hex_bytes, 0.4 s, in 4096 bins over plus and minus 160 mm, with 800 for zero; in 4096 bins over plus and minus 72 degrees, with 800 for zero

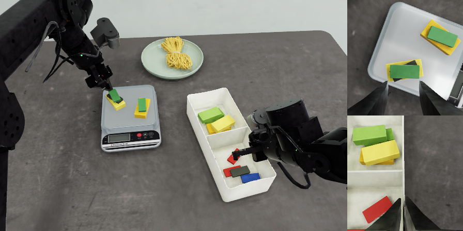R 188 549 394, -19 74 65, 96 0 27, 5. L -167 492 532, 28 95 15, 45 1 -89, 36. Camera 609, 0 76 65, 100 0 0

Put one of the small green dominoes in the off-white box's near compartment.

800800800800800800FFF8068078018008008009AE
